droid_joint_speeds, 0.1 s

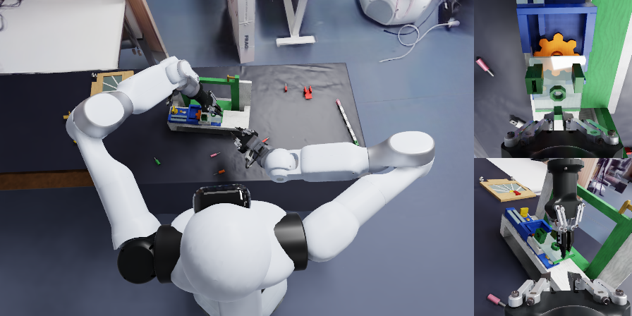R joints 29 32 -88 137 80 -17 42, 440 -41 174, 72 43 -54, 64 -71 29, 25. L joints 132 72 -70 -68 107 -1 -55, 551 7 119, -9 -48 -87, 98 -18 -1, 12. Camera -28 -21 1167, 34 -2 -94, -9 -100 -1

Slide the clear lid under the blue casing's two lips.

[0.00, 0.00, 0.00, 0.00, 0.00, 0.00, 0.00, 0.72, -0.01, -0.05, 0.01, -0.01, 0.04, 0.06, 0.00, 1.00]
